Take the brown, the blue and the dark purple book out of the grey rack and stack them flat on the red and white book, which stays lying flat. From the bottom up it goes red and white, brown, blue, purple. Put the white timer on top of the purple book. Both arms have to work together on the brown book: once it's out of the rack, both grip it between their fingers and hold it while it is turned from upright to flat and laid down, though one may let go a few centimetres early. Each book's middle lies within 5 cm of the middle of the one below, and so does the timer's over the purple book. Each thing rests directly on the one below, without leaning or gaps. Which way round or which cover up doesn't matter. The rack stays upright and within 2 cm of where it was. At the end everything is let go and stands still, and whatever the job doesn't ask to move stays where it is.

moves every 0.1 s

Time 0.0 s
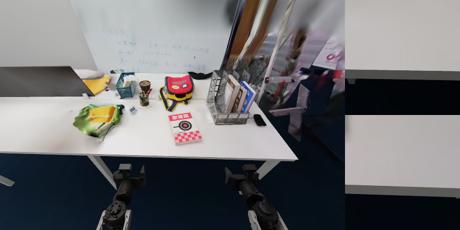C543 R576658324500537593600499500089e571647165 L452657325499534594600501500089e459647165 E500542

R500493500e500493500 L500493500e500493500
R496486500e498486500 L497487500e499486501
R496479500e498481500 L497481500e499481501
R497477500e499479500 L498479500e499479501
R497477500e499478500 L498478501e499478501
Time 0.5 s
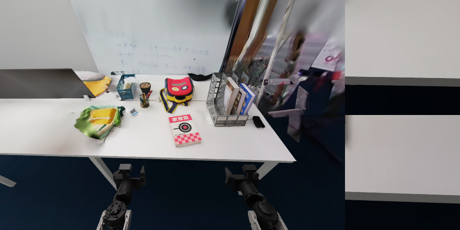C543 R575659323500537593600499500089e569648165 L451658324500535594600501500089e457648165 E500542

R498477501e499478500 L498478501e500478501
R498477500e499478500 L498478500e500478501
R498477500e499478500 L498478500e500478500
R498477501e499478500 L498479500e499478501
R497477501e499478500 L498478501e499478501
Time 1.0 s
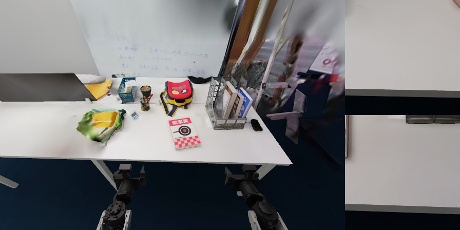C543 R579658326500537593600499500089e574646167 L455656327499535594600501500089e462646167 E500542

R497476501e499478500 L498478500e499478501
R498476500e499478500 L498478500e499478501
R498476500e498478500 L498479500e500478500
R498477501e498478500 L498479501e500478501
R498477501e499478500 L498478501e499478501
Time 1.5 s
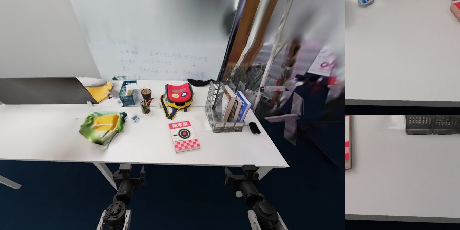C542 R575656325500537593600499500089e569645166 L451655326500535594600501500089e457645167 E500542

R497476500e499478500 L497478500e499478500
R497476501e499478500 L498478500e499478500
R498477501e499478500 L498478500e500478500
R498477500e499478500 L498478500e500478501
R497476501e499478500 L498478500e500478501
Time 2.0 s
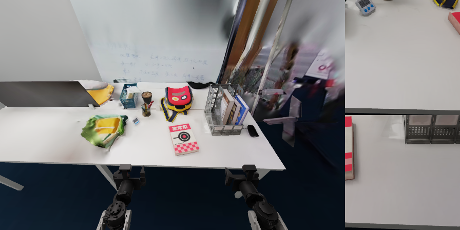C542 R575657326500537593600499500089e570645167 L451655326499535594600501500089e458645167 E500542

R497477501e499478500 L498479501e499478501
R498476500e499478500 L498479501e499478501
R498477500e499478500 L499478500e499478500
R498477501e499479501 L499478500e500478500
R498477501e499478501 L499478500e500478500
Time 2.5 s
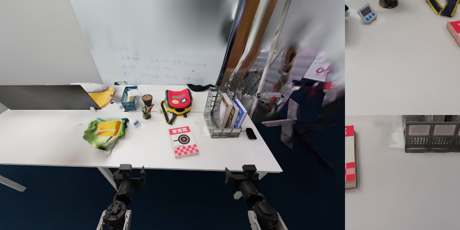C543 R576659320500537593600499500089e571647162 L452658321499535594600501500089e459648162 E500542

R497476501e498478500 L499478500e500478500
R497476500e498478500 L498478500e499478500
R498476501e499478500 L498478500e499478501
R498480501e499481501 L499481500e500481500
R497487501e499488500 L499488500e500488500
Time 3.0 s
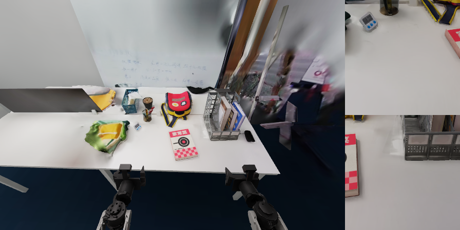C542 R576656324500537593600499500089e571645166 L452655325499535594600501500089e459645166 E500542

R497492501e499494500 L500494500e500495501
R498496501e499498500 Le500498500
R498497501e499499500 Le500499501
R497497501e498499500 Le499499501
R497497500
R499498500
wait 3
B505499499
B510498498
B515497497
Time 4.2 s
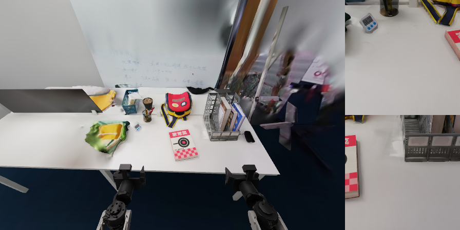C542 R576656324500537593600499500089e571645166 L452655325499535594600501500089e459645166 E500542

B518497497
B519496497
B519496497
B520496498
B520496498
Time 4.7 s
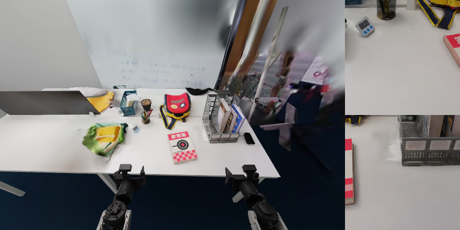C542 R582653323501537593600499499089e575641164 L458652325500535594600501500089e463642165 E500542

B520496497
B520496497
B520496497
B519496497
B519496497
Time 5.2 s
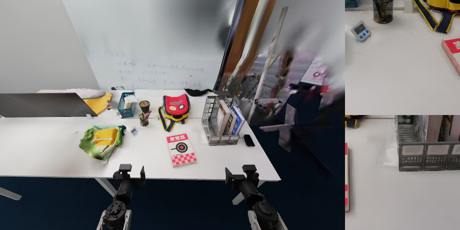C542 R576657324502537593600499499089e568645165 L452656326501535594600501499089e457646167 E500542

B519496497
B520497497
B520497498
B520496497
B520496497
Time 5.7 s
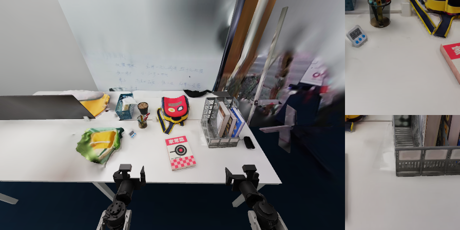C542 R575657326500537593600499500089e569645167 L451656326499535594600501500089e458646167 E500542

B520496497
B520496497
B520496498
B519496497
B519496497
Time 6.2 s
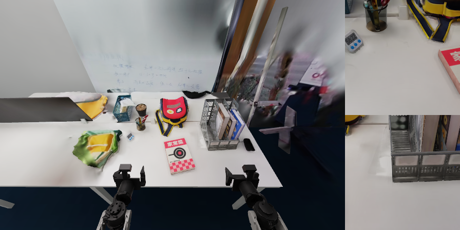C543 R575658324501537593600499500089e568646165 L450656325500535594600501500089e457646166 E500542

B519496497
B520496497
B520496497
B520496497
B520496498
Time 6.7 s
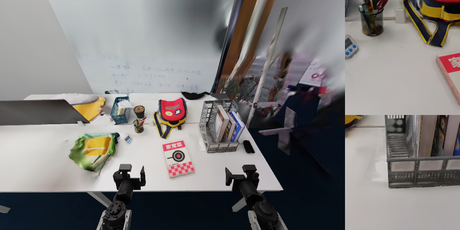C542 R577657323501537593600499500089e571646165 L453656325500535594600501500089e459646165 E500542

B520496498
B520496497
B520496497
B519497497
B519497497
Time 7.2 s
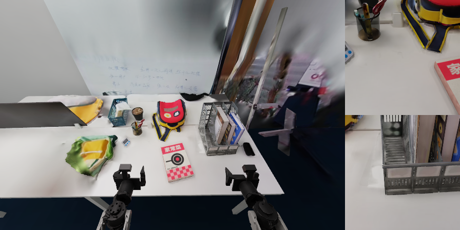C544 R574660324500537593600499500089e569648166 L450659325499535594600501500089e457649166 E500542

B519497497
B520496497
B520496497
B520496498
B520496498
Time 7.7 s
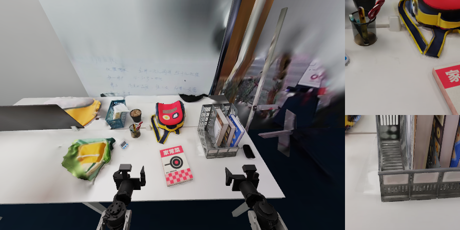C542 R576658325500537593600499500089e570647166 L452657326500535594600501500089e459647167 E500542

B520496497
B520496497
B520496497
B520496497
B519496497
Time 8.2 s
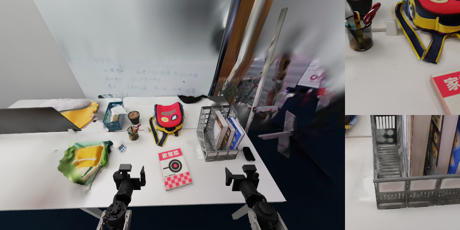C542 R577655325501537593600499499089e570644166 L452654327500535594600501499089e458644168 E500542

B519496497
B519496497
B519496497
B520496498
B520496498
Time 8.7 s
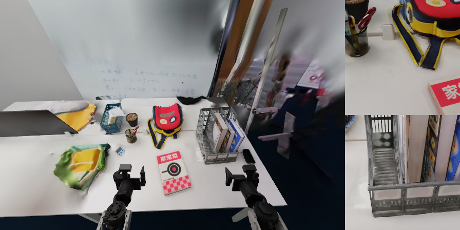C543 R576658327502537593600499498089e568647168 L452657330501535594600501499089e456647170 E500542

B520496497
B515497498
B510498499
B505499499
hold
